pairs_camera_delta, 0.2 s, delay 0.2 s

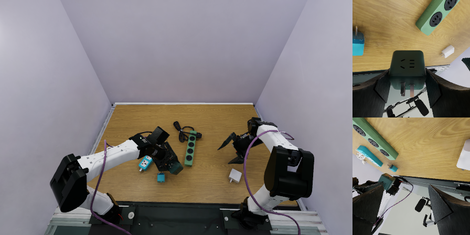R 252 192 770, -53 50 69, 58 80 -14, 82. L -18 235 752, 44 46 77, 75 -66 -3, 58. Camera 828, -3 -67 -74

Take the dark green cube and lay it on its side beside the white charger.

R: position x=-64 y=-60 z=+8 rotation rx=+12.7 ry=-3.0 rz=+17.9 grip=+1 | L: position x=+35 y=-88 z=+25 rotation rx=+6.7 ry=+8.8 rz=-24.1 grip=-14
